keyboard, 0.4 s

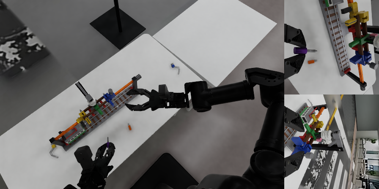R -72 795 309, -97 23 12, 12 0 99, 45. L -162 856 98, 5 73 68, 96 -23 18, 13. Camera 1053, 0 92 39, 100 0 0

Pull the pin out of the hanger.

R> d58 r2 w4 k1 e1 l8 L> d3 f44 w17 i3 e8 j4 x13
